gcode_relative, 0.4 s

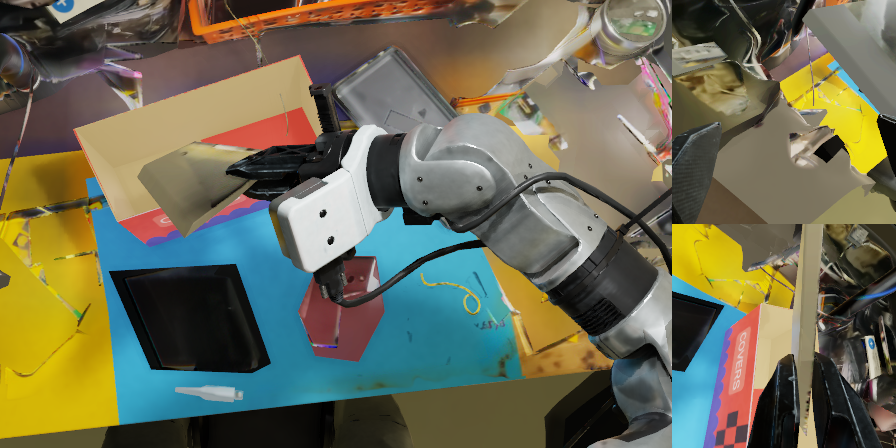R 281 12 184, 6 86 -51, 76 29 58, 7. L 160 354 254, 70 -40 -59, -47 -88 4, 82. Camera 134 6 846, 17 -9 -98, 0 -100 9

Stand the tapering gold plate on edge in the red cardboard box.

T1 G91 G1 X8.3 Y7.1 Z-18.0 A-7.4 B6.3 C-2.5 S0.0
